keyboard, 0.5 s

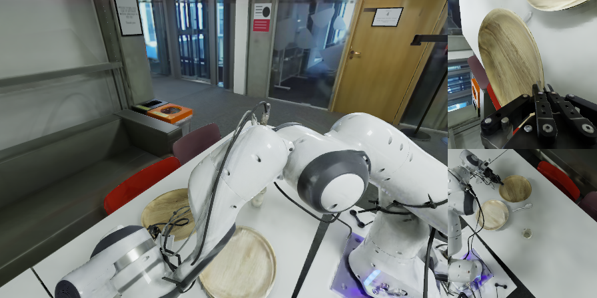R -194 614 448, 22 58 79, -14 82 -56, 3. Camera 717, 0 52 86, 100 -1 0

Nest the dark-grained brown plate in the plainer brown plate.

> d110 f7 s78 i1 e18 j2 x3
